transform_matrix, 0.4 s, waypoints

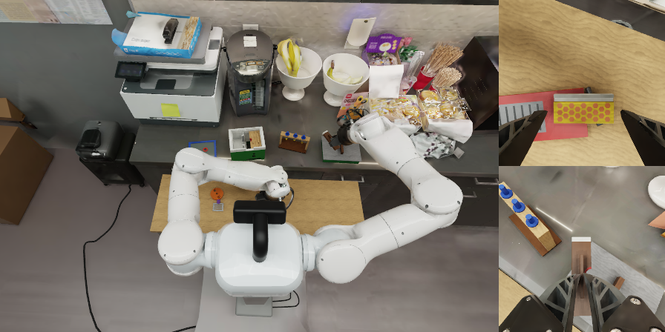R 525 -318 127, 45 23 -86, 55 -83 6, 3. L 312 -59 -40, 16 2 -99, 32 -95 4, 82. Camera -162 16 1101, 49 2 -87, 3 -100 -1
right matrix: 0.705 0.547 0.450 0.525 0.502 -0.834 0.229 -0.318 0.501 0.065 -0.863 0.127; gripper: 0.003
left matrix: 0.933 0.323 0.159 0.312 0.325 -0.946 0.017 -0.059 0.156 0.035 -0.987 -0.040; gripper: 0.082

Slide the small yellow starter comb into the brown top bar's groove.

right matrix: 0.704 0.548 0.451 0.525 0.502 -0.834 0.230 -0.318 0.502 0.065 -0.863 0.127; gripper: 0.000
left matrix: 0.934 0.321 0.157 0.313 0.323 -0.946 0.016 -0.059 0.154 0.035 -0.987 -0.057
